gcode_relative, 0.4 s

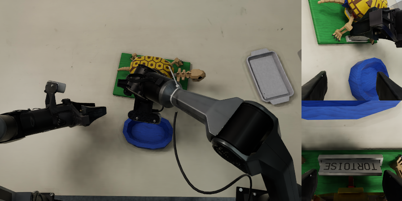R 320 9 43, 26 -4 -96, 20 98 2, 80. L 254 152 85, 35 -79 -50, -38 -61 69, 58. Camera 7 -7 865, 33 1 -94, 0 -100 -1

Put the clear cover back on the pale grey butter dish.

T1 G91 G1 X-7.7 Y0.3 Z24.7 A0.0 B0.0 C0.0 S80.4
T2 G91 G1 X0.0 Y0.0 Z0.0 A0.0 B0.0 C0.0 S59.8
